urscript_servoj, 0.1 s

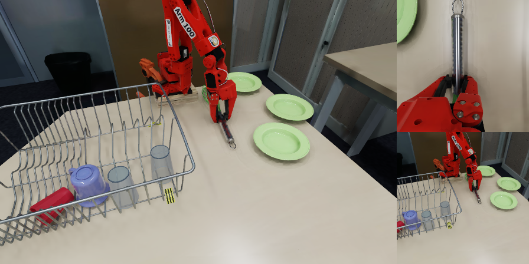R joints -42 -8 62 23 -134, 120 91 14, 18 15 -97, -7 -98 -17, 15. Camera 562 -98 382, -72 22 -66, 28 96 1
servoj([-0.7253, -0.1456, 1.0846, 0.4096, -2.3452])
rq_move(218)

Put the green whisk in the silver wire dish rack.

rq_move(255)
